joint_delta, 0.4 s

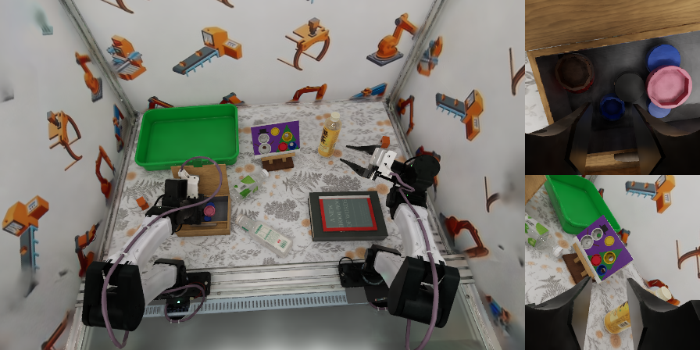R joints -18 54 29 42 -78 -18, 276 -224 278, 49 87 4, 70 -43 57, 36. L joints -9 60 25 -22 -2 3, 227 270 29, 54 -8 -83, -16 -99 -1, 43. Camera -193 27 950, 52 -1 -85, -5 -100 -2

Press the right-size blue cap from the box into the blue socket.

R500500500500500500501 L509505502499510499501
